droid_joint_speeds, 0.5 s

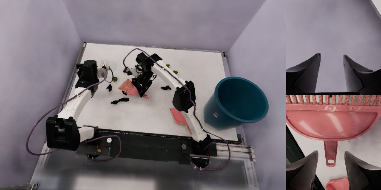R joints 43 140 136 -82 -27 -22, 291 48 101, -27 38 -89, 85 -33 -40, 47. L joints -3 69 46 -6 -34 87, 347 421 231, 74 54 -40, -46 -3 -89, 42. Camera -161 19 947, 46 3 -89, 8 -100 1

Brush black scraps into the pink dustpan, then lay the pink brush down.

[-0.12, -0.05, -0.09, 0.08, -0.10, 0.24, 0.97, -0.30, 0.02, -0.03, 0.05, -0.01, 0.00, 0.50]
